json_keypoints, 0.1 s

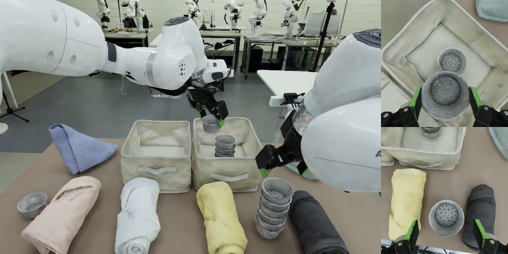R 344 -228 205, 41 7 -91, 17 -99 0, 87. L 604 -82 203, 29 -34 -90, -71 -70 4, 75. Camera -103 -22 562, 88 2 -48, 3 -100 2
{"right": {"points": [293.9, -236.6, 314.3, 334.4, -175.4, 205.3, 352.7, -280.8, 205.4]}, "left": {"points": [569.2, -41.5, 310.3, 570.2, -115.3, 204.6, 637.3, -48.8, 201.0]}}

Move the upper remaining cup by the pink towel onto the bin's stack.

{"right": {"points": [294.0, -236.7, 314.3, 334.3, -175.4, 205.3, 352.7, -280.8, 205.3]}, "left": {"points": [572.3, -44.4, 310.3, 587.4, -104.0, 203.6, 626.5, -65.1, 201.7]}}
